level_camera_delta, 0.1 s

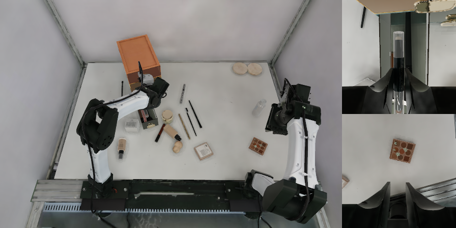R 389 744 369, 14 91 40, 94 0 -34, 23. L -147 859 568, -38 70 61, 92 22 32, 16. Camera 940, -1 86 51, 100 1 0

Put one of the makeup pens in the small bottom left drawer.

R500500500500500500500 L497526504503498498484
